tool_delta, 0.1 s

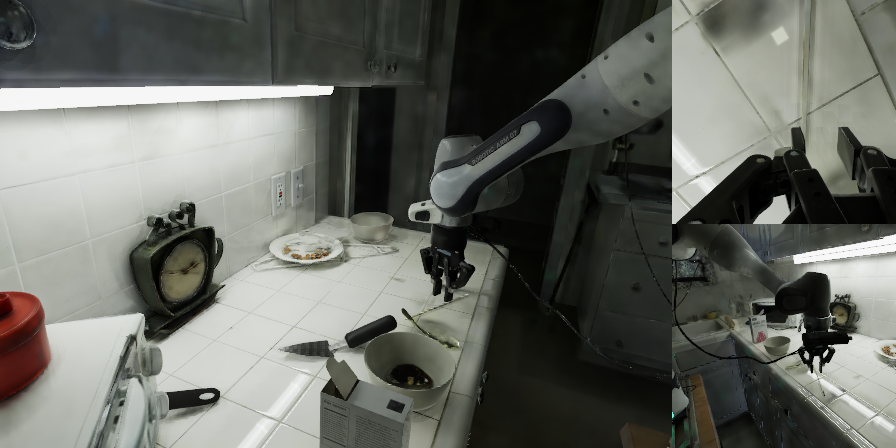R 249 451 808, 1 100 -2, 55 -2 -83, 31. Camera 492, 1 34 94, 100 -2 0

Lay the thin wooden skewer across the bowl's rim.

R500490516502500500501
